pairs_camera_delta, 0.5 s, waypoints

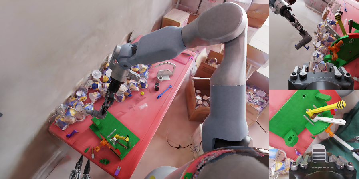R -152 105 742, -42 84 35, 15 44 -88, 35. L -214 304 658, 2 -69 73, 39 68 62, 46. Camera 906, 0 -60 -80

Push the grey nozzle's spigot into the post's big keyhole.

R: position x=+3 y=-36 z=+98 rotation rx=+24.8 ry=-10.6 rz=-29.3 grip=-35 | L: position x=-22 y=+25 z=-22 rotation rx=-19.2 ry=+8.6 rz=+5.8 grip=+1
